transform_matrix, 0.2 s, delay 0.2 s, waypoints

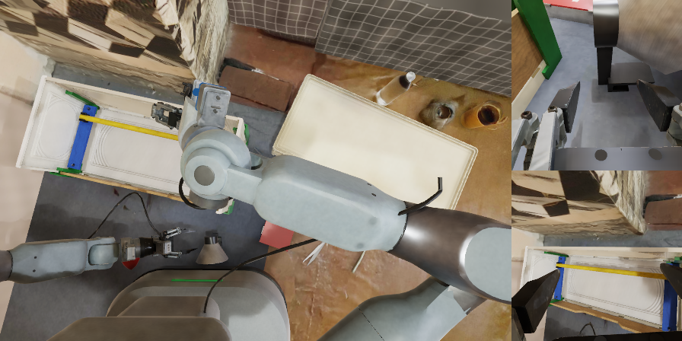R 498 -32 519, 51 36 -78, -5 -89 -45, 101. L 141 43 82, 5 -86 -50, -100 -6 -1, 60. Camera 303 -199 1137, 9 2 -100, 0 -100 -2
right matrix: 0.858 -0.048 0.512 0.498 -0.265 -0.894 0.361 -0.032 0.440 -0.445 -0.780 0.519; gripper: 0.101
left matrix: 0.021 -0.998 0.055 0.141 -0.503 -0.058 -0.862 0.043 0.864 -0.009 -0.503 0.082; gripper: 0.060

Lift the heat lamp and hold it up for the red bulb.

right matrix: 0.857 -0.048 0.513 0.498 -0.266 -0.893 0.362 -0.032 0.441 -0.447 -0.779 0.519
left matrix: 0.012 -0.999 0.048 0.146 -0.508 -0.048 -0.860 0.008 0.861 -0.014 -0.508 0.062
